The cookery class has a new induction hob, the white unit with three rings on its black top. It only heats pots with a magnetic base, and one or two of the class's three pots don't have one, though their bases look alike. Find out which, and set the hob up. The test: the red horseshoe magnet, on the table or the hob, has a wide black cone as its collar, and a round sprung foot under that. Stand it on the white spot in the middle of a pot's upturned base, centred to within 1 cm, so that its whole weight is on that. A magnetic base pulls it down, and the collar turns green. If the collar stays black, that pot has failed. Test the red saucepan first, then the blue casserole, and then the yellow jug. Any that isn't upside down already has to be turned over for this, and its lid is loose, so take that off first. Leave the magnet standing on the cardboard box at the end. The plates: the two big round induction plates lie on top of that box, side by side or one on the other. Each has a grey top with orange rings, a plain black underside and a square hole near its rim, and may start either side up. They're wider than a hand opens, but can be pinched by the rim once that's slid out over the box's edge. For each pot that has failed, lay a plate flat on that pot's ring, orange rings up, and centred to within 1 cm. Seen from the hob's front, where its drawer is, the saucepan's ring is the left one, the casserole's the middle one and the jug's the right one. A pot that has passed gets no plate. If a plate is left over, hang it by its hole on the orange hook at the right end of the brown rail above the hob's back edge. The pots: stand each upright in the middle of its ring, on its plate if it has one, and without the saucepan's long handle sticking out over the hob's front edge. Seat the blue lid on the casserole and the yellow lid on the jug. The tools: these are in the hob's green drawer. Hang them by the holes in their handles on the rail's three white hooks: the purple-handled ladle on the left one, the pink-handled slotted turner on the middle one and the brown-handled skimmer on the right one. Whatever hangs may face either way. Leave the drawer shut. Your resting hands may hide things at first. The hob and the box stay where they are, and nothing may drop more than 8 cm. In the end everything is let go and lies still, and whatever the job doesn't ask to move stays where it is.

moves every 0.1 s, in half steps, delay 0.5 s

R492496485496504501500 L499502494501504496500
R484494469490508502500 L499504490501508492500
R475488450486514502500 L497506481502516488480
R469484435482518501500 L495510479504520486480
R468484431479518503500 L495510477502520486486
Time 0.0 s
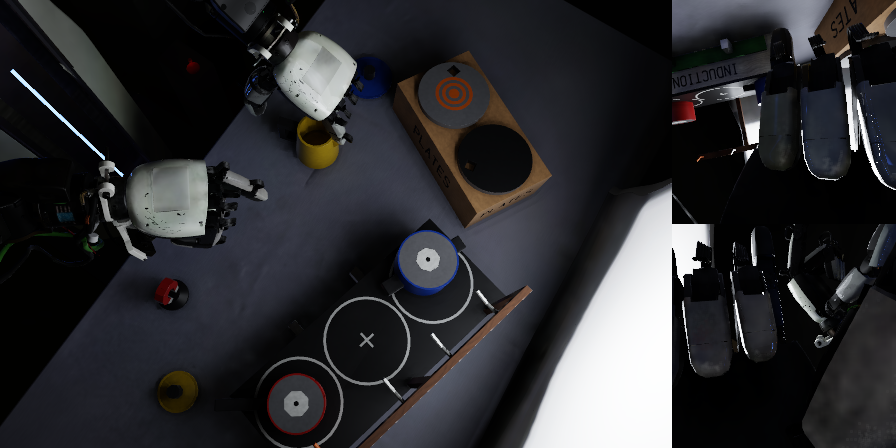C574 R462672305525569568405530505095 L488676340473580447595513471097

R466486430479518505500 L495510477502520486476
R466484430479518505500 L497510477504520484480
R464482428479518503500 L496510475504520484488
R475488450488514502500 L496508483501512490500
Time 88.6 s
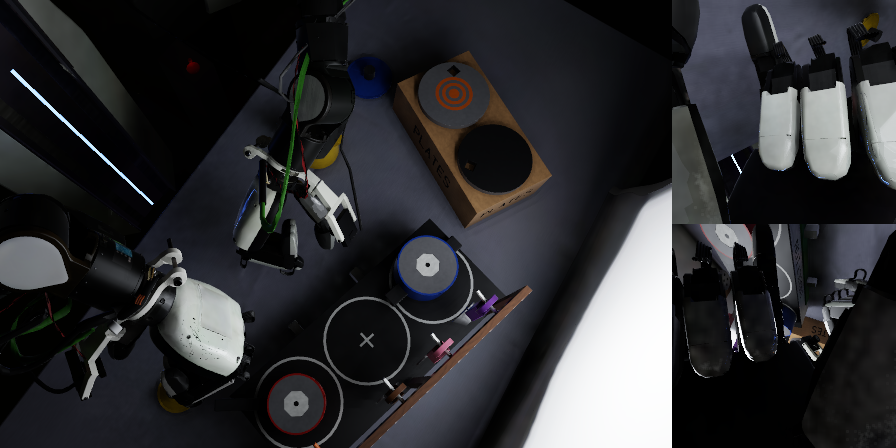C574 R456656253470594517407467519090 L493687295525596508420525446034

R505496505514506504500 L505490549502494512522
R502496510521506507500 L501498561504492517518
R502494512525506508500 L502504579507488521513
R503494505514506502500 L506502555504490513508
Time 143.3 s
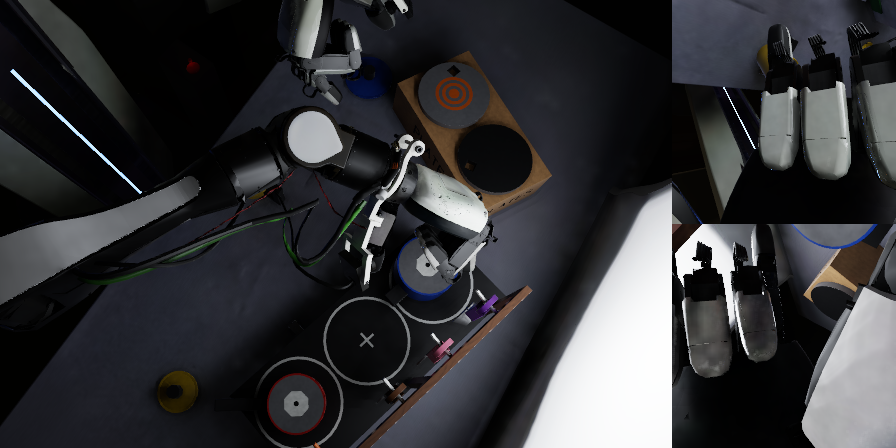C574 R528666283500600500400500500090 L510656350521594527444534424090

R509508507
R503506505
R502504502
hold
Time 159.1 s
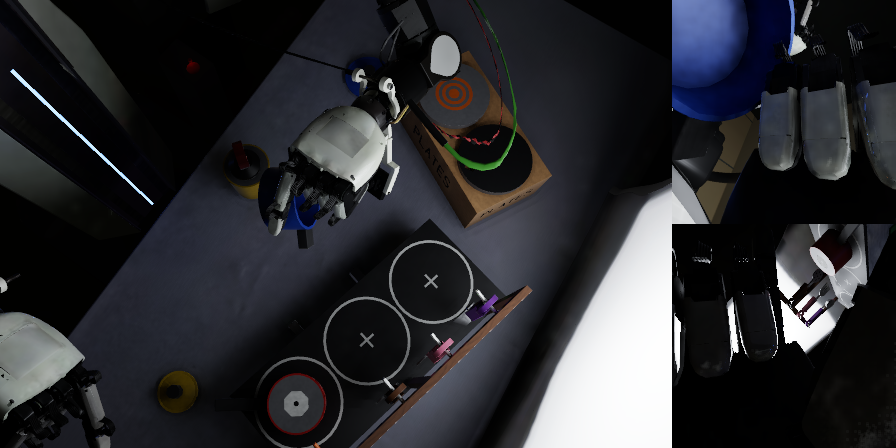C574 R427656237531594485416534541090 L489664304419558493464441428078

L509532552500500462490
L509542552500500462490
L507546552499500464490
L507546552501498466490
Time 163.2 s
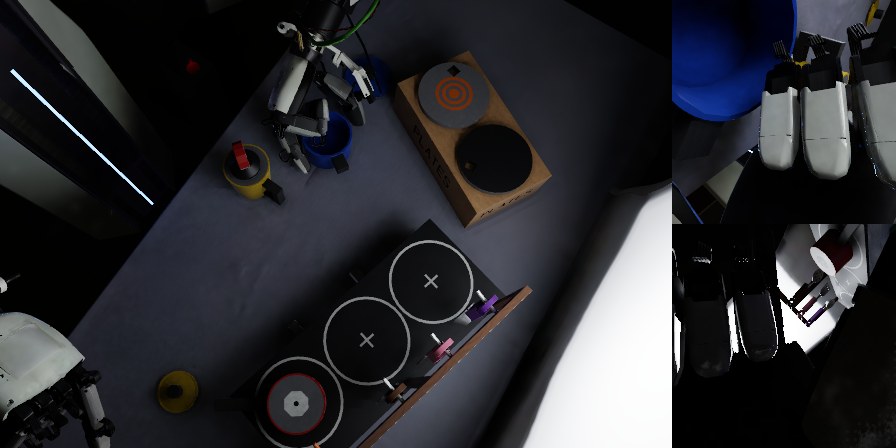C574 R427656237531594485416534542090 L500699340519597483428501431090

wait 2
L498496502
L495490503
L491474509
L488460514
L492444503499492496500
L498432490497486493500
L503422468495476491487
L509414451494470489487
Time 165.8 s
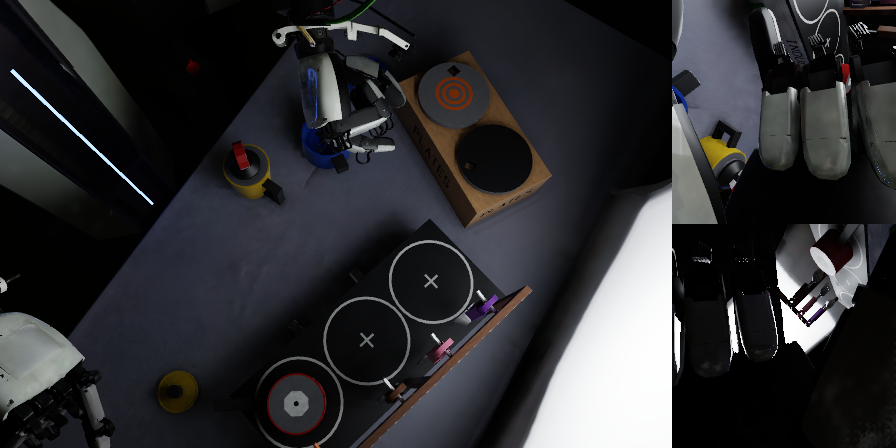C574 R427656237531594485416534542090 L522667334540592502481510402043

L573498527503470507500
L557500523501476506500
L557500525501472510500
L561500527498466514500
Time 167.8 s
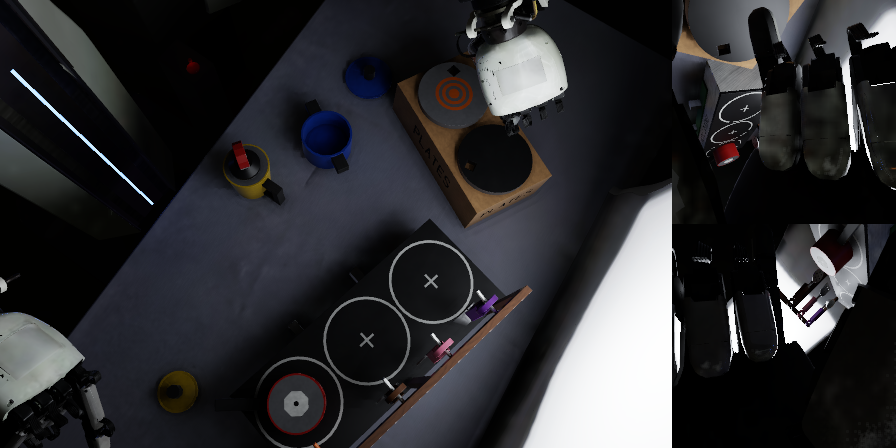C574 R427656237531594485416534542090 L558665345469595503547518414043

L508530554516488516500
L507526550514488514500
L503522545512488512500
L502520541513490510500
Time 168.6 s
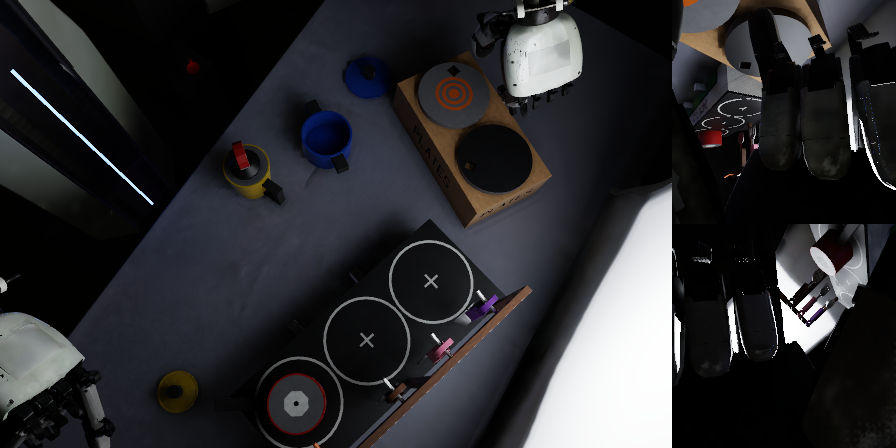C574 R427656237531594485416534542090 L557670356441581500551537423043

L500506516504496503500
L500506514504496503500
L500504514503496505500
L500504514503496505500
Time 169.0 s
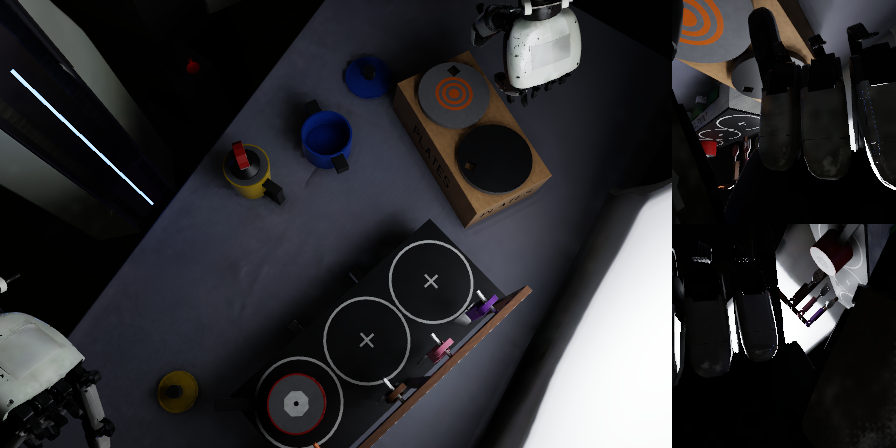C574 R427656237531594485416534542090 L557672362437578502553544428042

L500504512
L499504508502498502500
L497502504
hold
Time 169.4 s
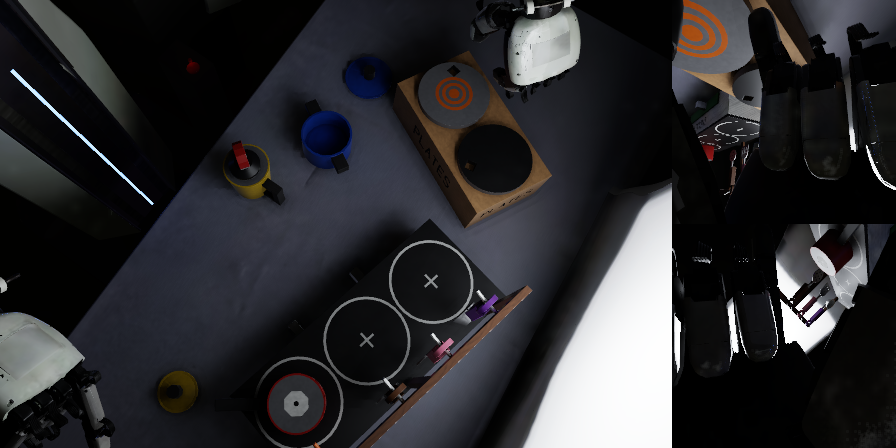C574 R427656237531594485416534542090 L557674365436577502554547430042

hold
hold
L498518500
L500536500
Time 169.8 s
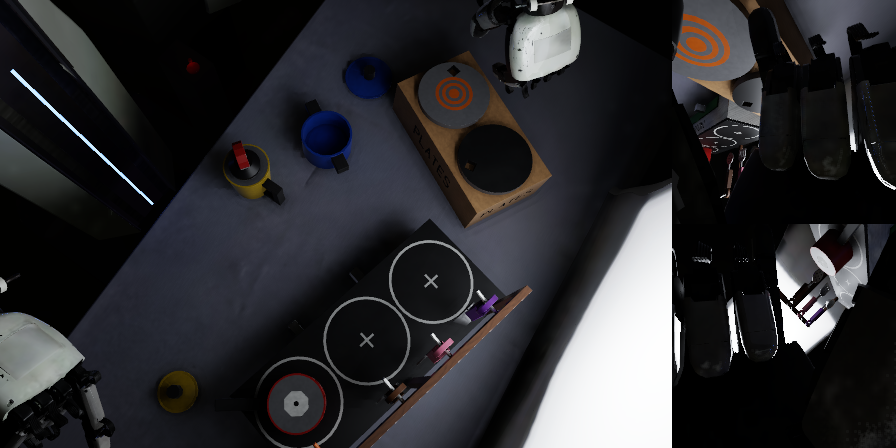C574 R427656237531594485416534542090 L558674367434575502554549432042

L498532500
L498520498
L489508492
L479504489
L466504481
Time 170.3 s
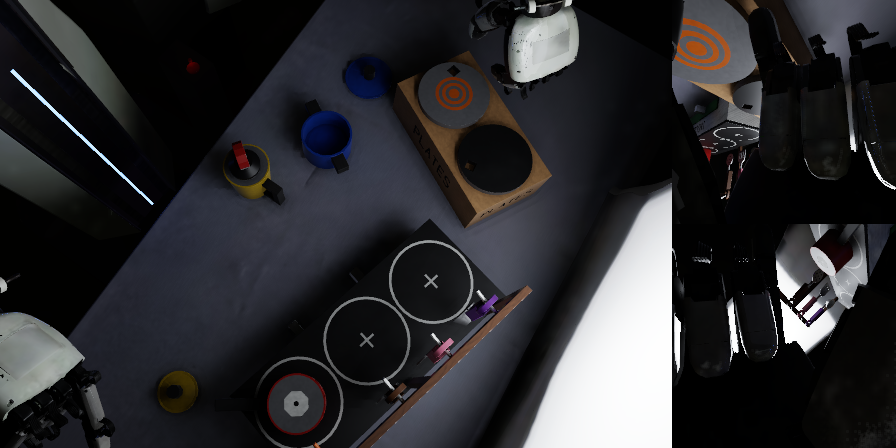C574 R427656237531594485416534542090 L557676367434575502554550432042

L453502475
L442502469501506504500
L433504462499506508500
L450504468499508506500
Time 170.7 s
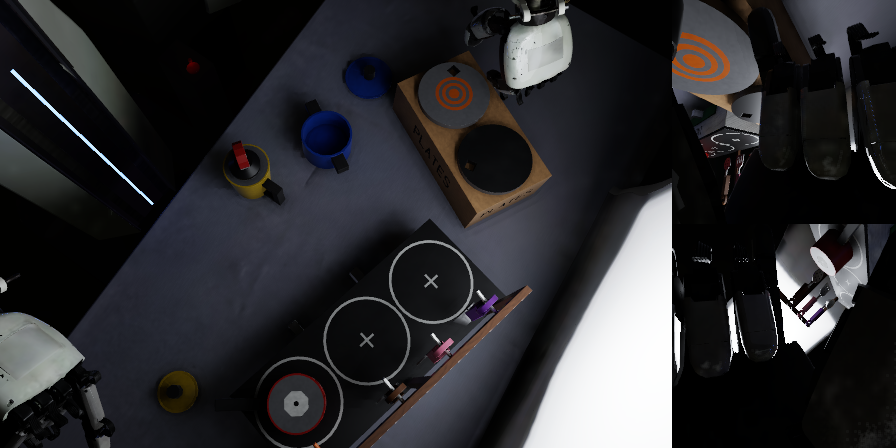C574 R427656237531594485416534542090 L557679367434576500556549433042

L463504476499506508500
L478500485499504508500
L485494490497502506500
L487480490501504504500
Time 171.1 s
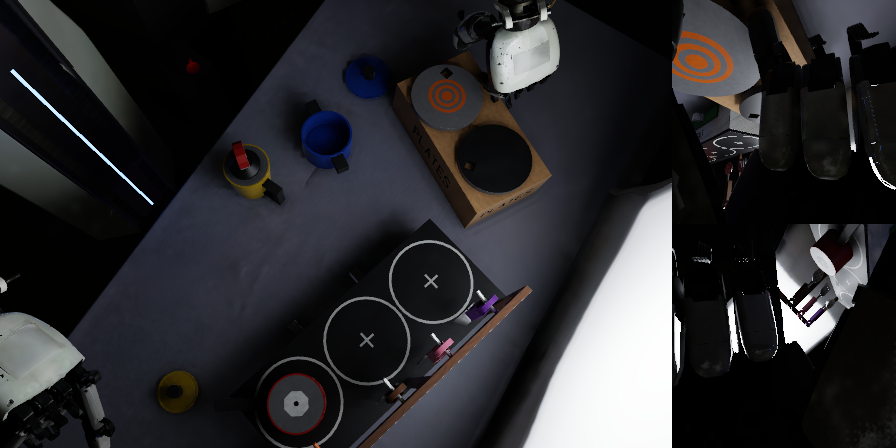C574 R427656237531594485416534542090 L552679365437578501558548435042

L495466493504504501500
L482460487513512496500
L463462478519518493500
L444468467524524491500
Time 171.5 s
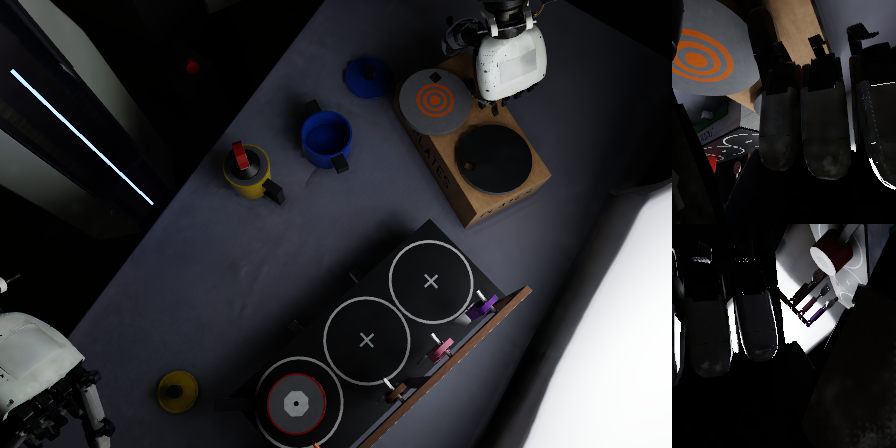C574 R427656237531594485416534542090 L548679363436577503556549433041

L437474460525526492500
L455484473519520493500
L454484471519520493500
L446480470525520492500
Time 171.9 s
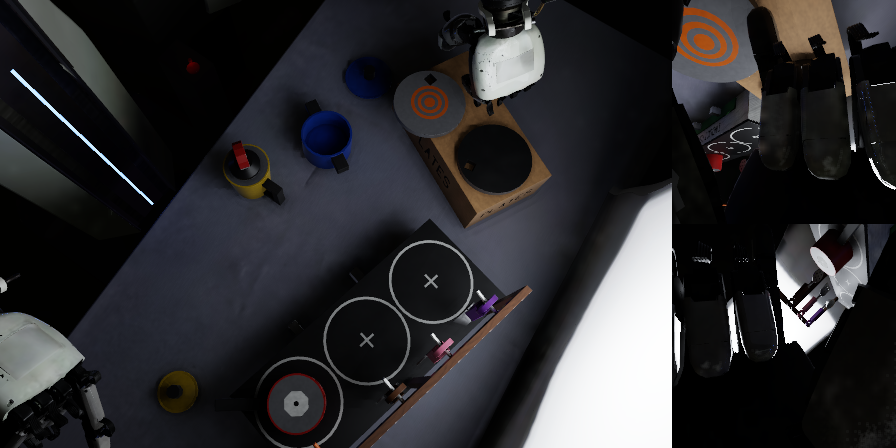C574 R427656237531594485416534542090 L545673361436576509554553435041

L457484475519518493500
L453482465519522493500
L444478465524522491500
L457484477519518495500
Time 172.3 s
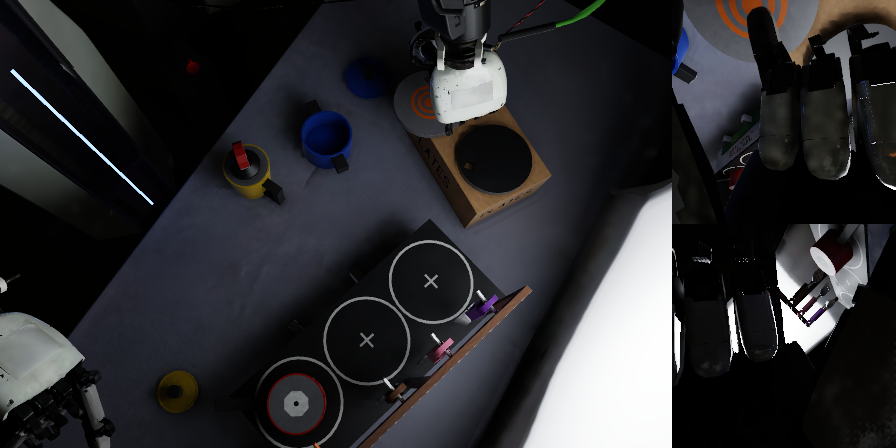C574 R427656237531594485416534542090 L535669355441576527548560436041

L454486469519520495500
L450484466525522494500
L462494468531526496500
L475510466530528502500
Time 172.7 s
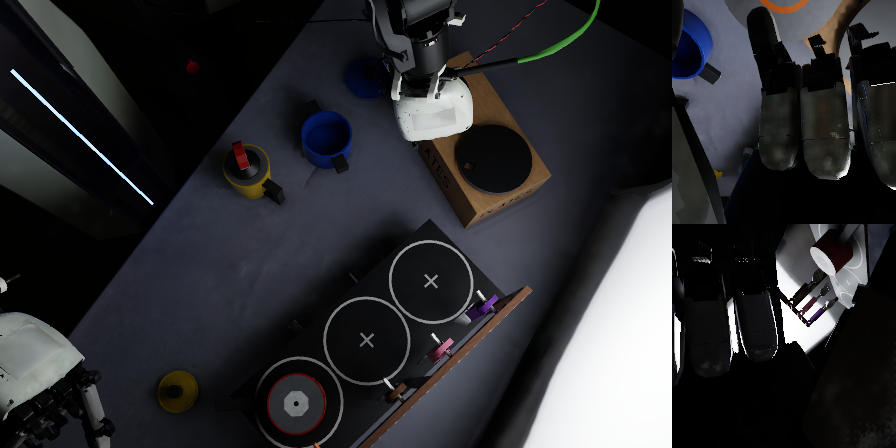C574 R427656237531594485416534542090 L525665350449573546545568442041

L498526475531526509500
L515534482533522511500
L520540485530520513500
L520540485530520513500
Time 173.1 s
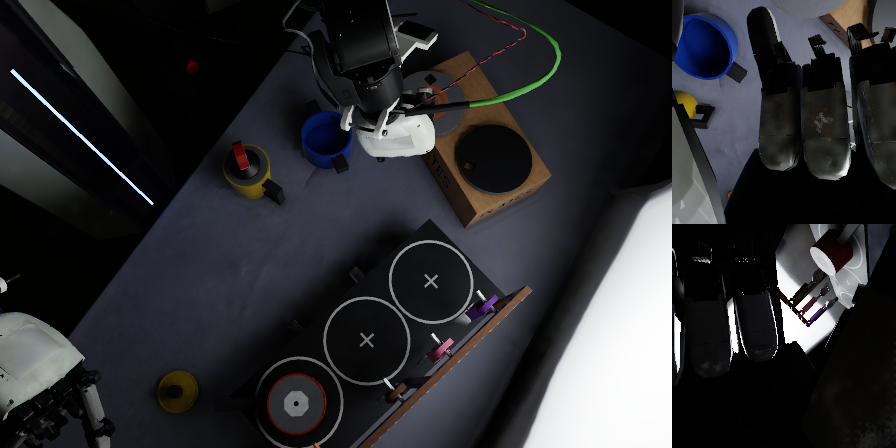C574 R427656237531594485416534542090 L517662345459566563540575447041

L519542483530518513500
L519542483530518513500
L519542483530520513500
L516538484529518512500
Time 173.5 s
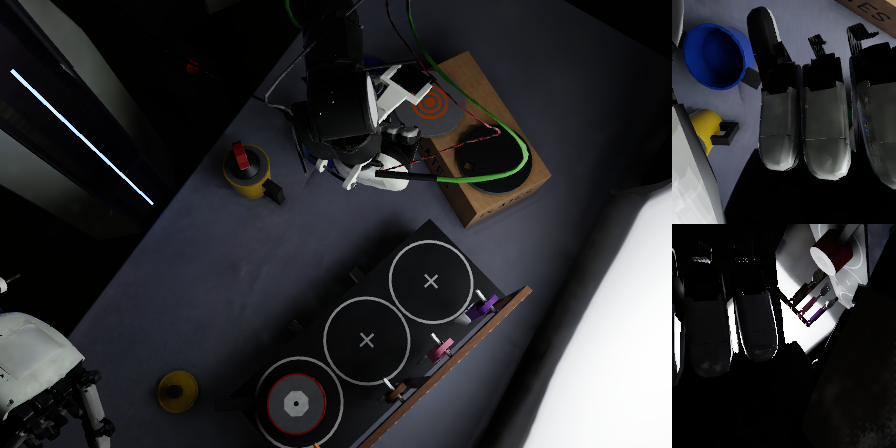C574 R427656237531594485416534542090 L517667340470549582527587458041

L510526489519510507500
L507520493515506506500
L509518493515508506500
L509518495514508504500
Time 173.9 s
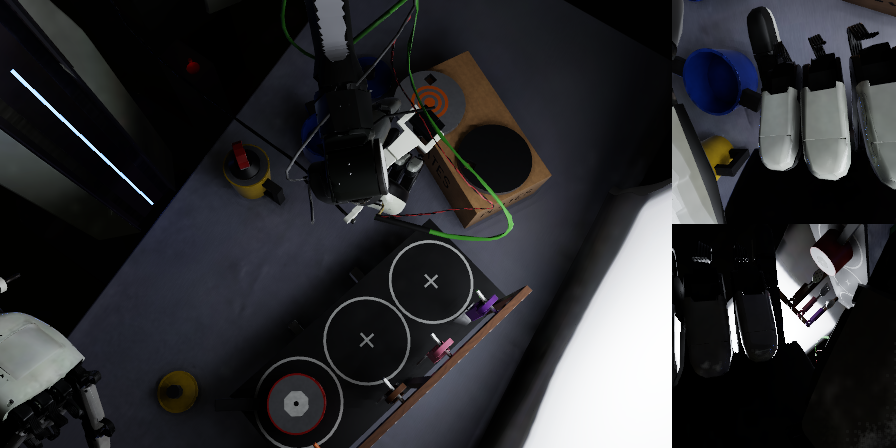C574 R427656237531594485416534542090 L522675337480528594514596474041

L507516495512508504500
L505510495508506503500
L505508497508504503500
L507510497508504503500
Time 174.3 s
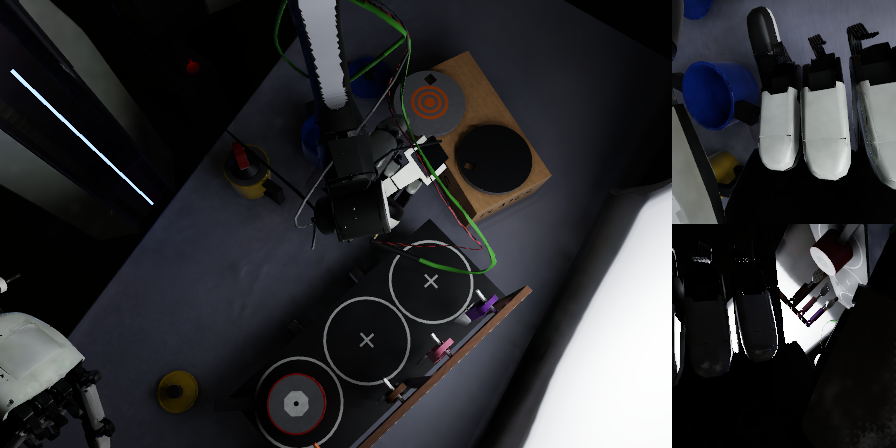C574 R427656237531594485416534542090 L524680335488514598506599487041

L507512497510504503500
L507512497510506503500
L502506498
hold
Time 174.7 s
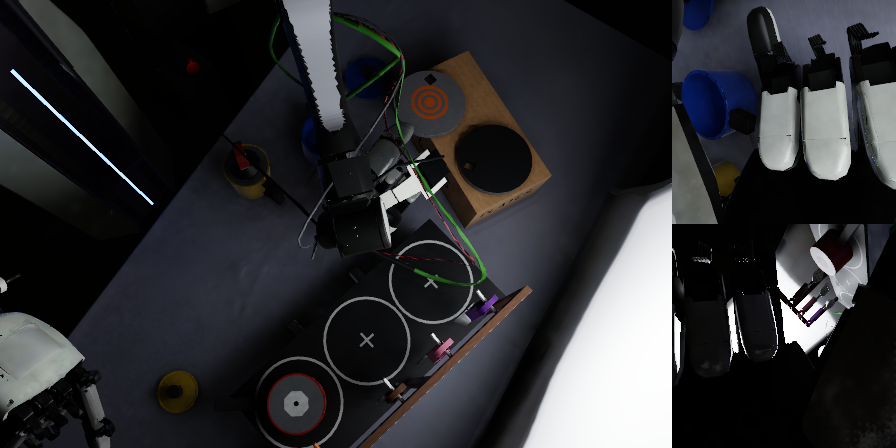C574 R427656237531594485416534542090 L525683334493507599503600493041

hold
hold
hold
L504500513
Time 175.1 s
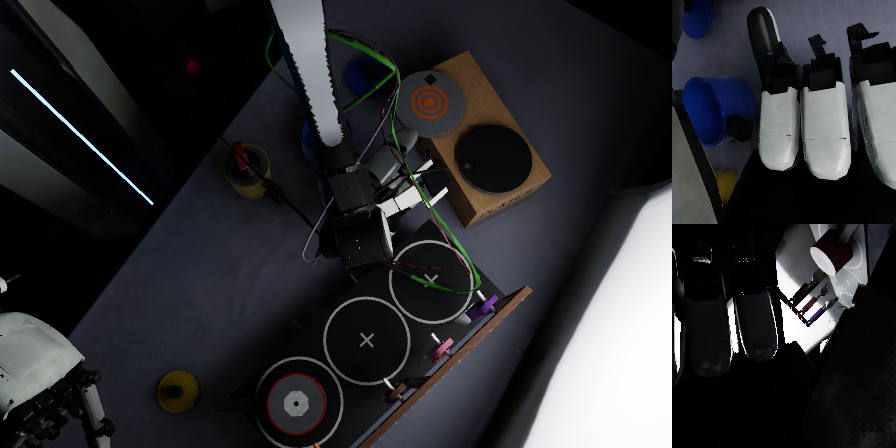C574 R427656237531594485416534542090 L527685333497501600500600499041

L506500525
L510500540
L513500550
L507500533
L505500523
L503500519
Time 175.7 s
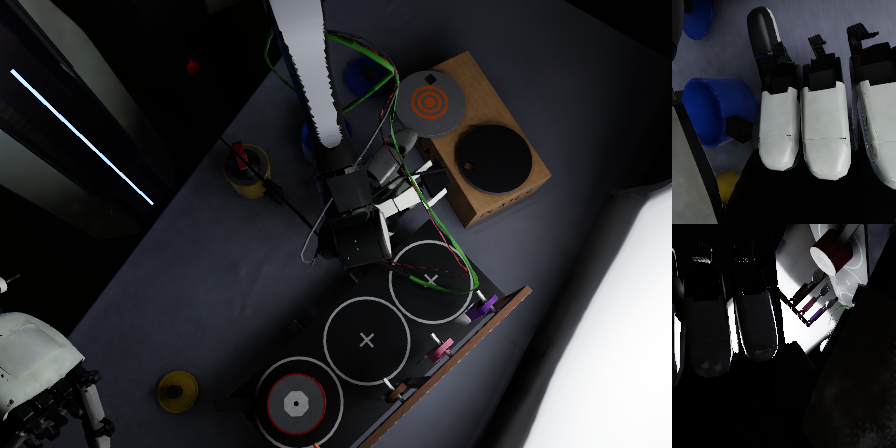C574 R427656237531594485416534542090 L527685334497500600500600500041

L500502512498500500460
L501500506498498500460
L500500502500500500476
hold
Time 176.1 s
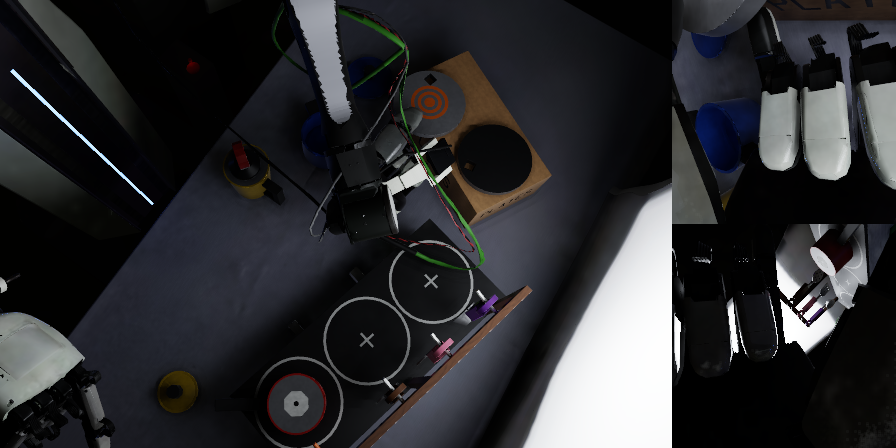C574 R427656237531594485416534542090 L529685341496499600500600501041

hold
hold
L500472500
L500442500
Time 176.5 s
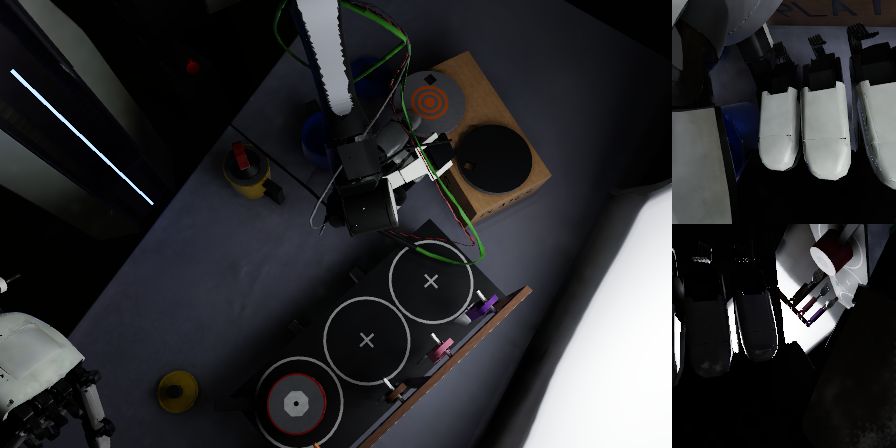C574 R427656237531594485416534542090 L529685343497500600500600500008

L502450500
L504478501
L502496502
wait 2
L493498491500506500496
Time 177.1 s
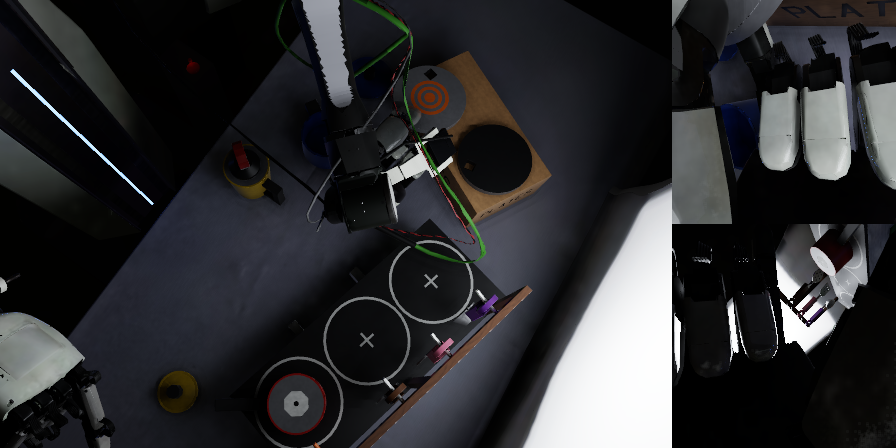C574 R427656237531594485416534542090 L529679343497500600500600500008

L489498480500512500496
L478498456500524500496
L471498439500534500496
L463498424498540500496
L461498421498540500496
L474498446500528500496
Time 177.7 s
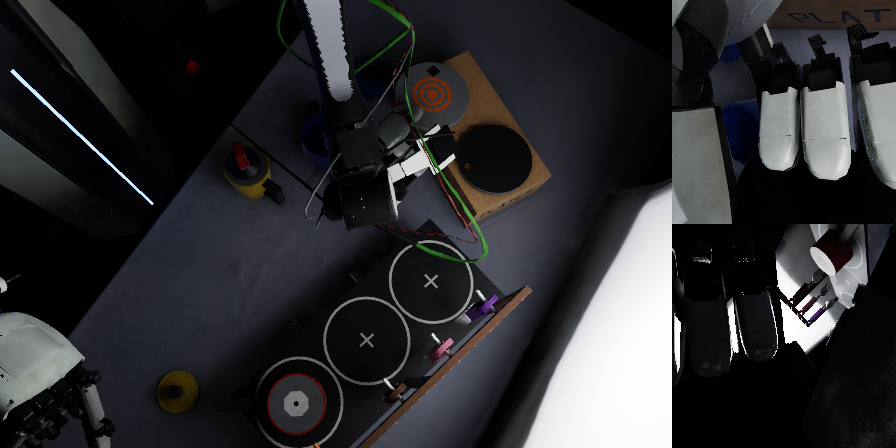C574 R427656237531594485416534542090 L528678342499500600500600500008

L475498448500528500496
L473496439500534500496
L477494452500526500496
L470498445498528500496
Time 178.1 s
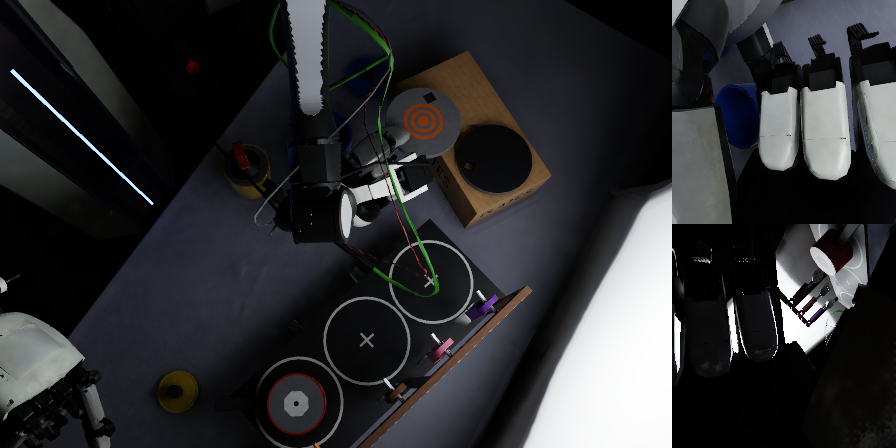C574 R427656237531594485416534542090 L523678332520500598500600500008

L471496437498534500496
L477496450500526498496
L471498447500526500496
L471496437500534500496
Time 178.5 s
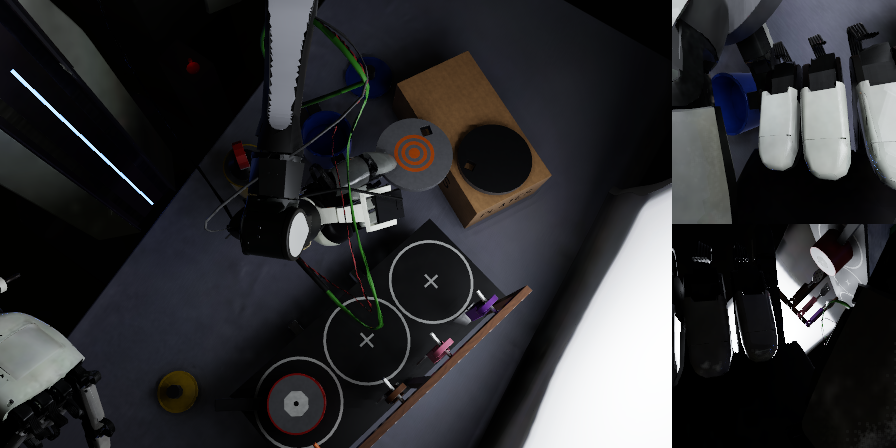C574 R427656237531594485416534542090 L518677321539500592500600500008

L477496452498526500496
L471496447498526500496
L469496437498534500496
L477494450498526498496
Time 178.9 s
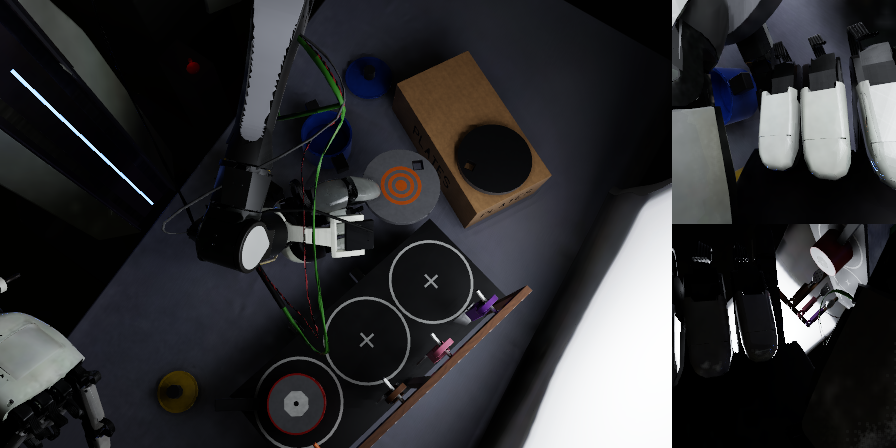C574 R427656237531594485416534542090 L513677312556500583500600500008

L471496447498526500496
L471496439498532500496
L477496450498526500496
L473496451498526500496
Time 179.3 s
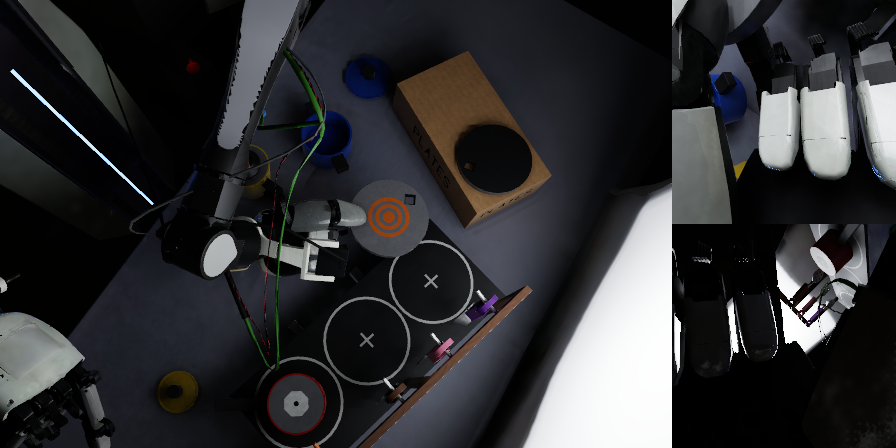C574 R427656237531594485416534542090 L509677302571500570500600501008

L475496450498526500496
L475496450498526500496
L484498469498516500496
L487502476498512500496
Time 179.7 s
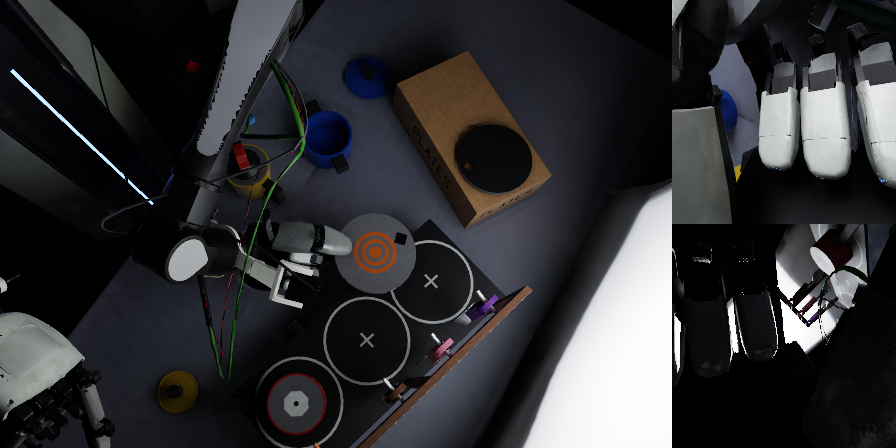C574 R427656237531594485416534542090 L504677292583500555500600501008

L489506476498512500496
L489506476498512500496
L489508480500510500496
L492506483500508500496
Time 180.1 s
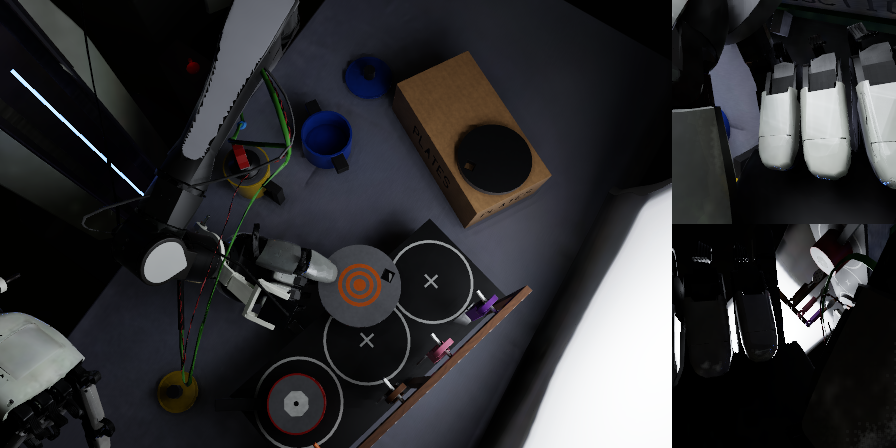C574 R427656237531594485416534542090 L499677283591500541500600501008

L496506489
L499508494
L501512496
L499514494498502498496
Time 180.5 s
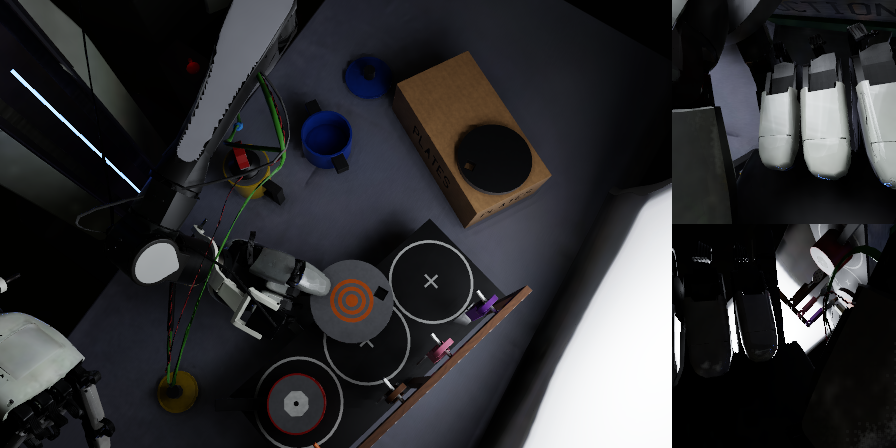C574 R427656237531594485416534542090 L497677279594500533500600500008

L499510494
L499504496
hold
hold
